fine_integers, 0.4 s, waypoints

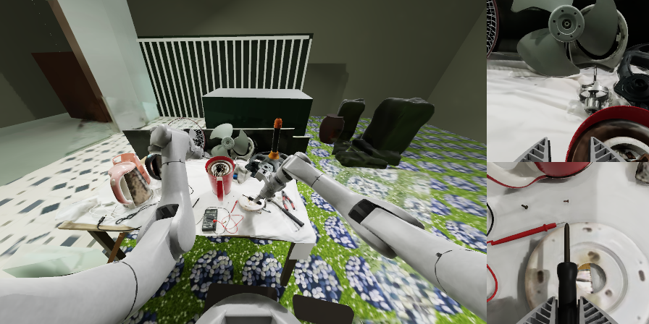R 639 -47 79, 29 38 -88, 80 -60 1, 17. L 754 238 290, 75 -18 -64, -15 -98 9, 32. Base. Camera 48 25 711, 84 0 -54, 0 -100 0
63852,-4712,7928,-25521,-12758,-6565,1662,75356,23782,28963,27123,-1479,12530,3175,0,0,0

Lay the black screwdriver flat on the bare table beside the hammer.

63728,-5564,8008,-25578,-12150,-6962,1097,75358,23781,28964,27119,-1480,12543,3346,-5,4,-2
